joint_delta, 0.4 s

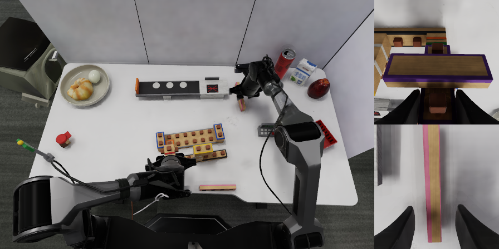R joints 12 137 -115 -1 65 3, 504 -199 57, 17 3 -99, 16 -99 0, 36. L joints -70 91 -58 36 62 82, 204 68 144, 48 11 -87, -20 98 2, 31. Camera 2 0 859, 42 3 -91, 4 -100 -1

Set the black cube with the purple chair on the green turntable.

R500500500500500500499 L500499505504496494469
